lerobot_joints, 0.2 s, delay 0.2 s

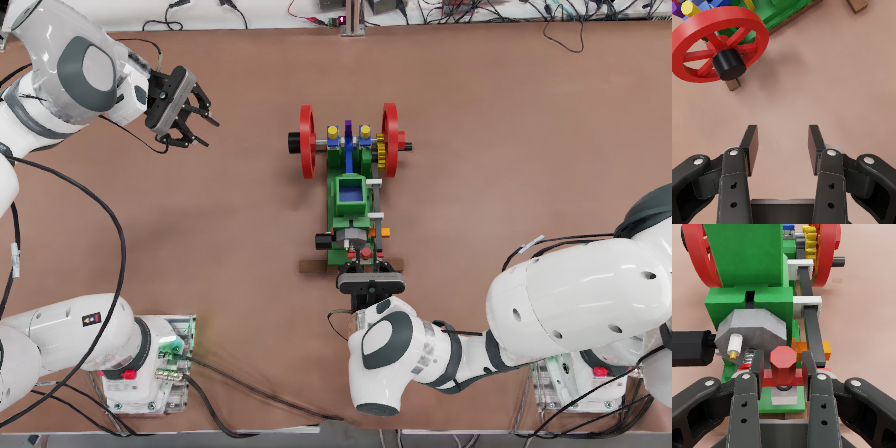R joints 70 19 23 -128 -75 107 146, 184 -17 157, 86 0 -50, -1 -100 -1, 33. L joints 16 -21 -28 -139 -41 118 131, 423 320 300, -1 -42 -91, -86 47 -21, 43. Camera -47 30 1042, 33 2 -94, -1 -100 -3
{"right_j1.pos": 70.4, "right_j2.pos": 19.0, "right_j3.pos": 23.5, "right_j4.pos": -127.9, "right_j5.pos": -75.2, "right_j6.pos": 106.5, "right_j7.pos": 145.9, "right_grip.pos": 37, "left_j1.pos": 16.3, "left_j2.pos": -21.3, "left_j3.pos": -27.7, "left_j4.pos": -138.8, "left_j5.pos": -40.7, "left_j6.pos": 117.8, "left_j7.pos": 130.8, "left_grip.pos": 49}

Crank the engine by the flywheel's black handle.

{"right_j1.pos": 70.8, "right_j2.pos": 18.2, "right_j3.pos": 24.4, "right_j4.pos": -128.1, "right_j5.pos": -74.1, "right_j6.pos": 105.6, "right_j7.pos": 145.6, "right_grip.pos": 37, "left_j1.pos": 16.3, "left_j2.pos": -21.3, "left_j3.pos": -27.7, "left_j4.pos": -138.8, "left_j5.pos": -40.7, "left_j6.pos": 117.8, "left_j7.pos": 130.8, "left_grip.pos": 49}
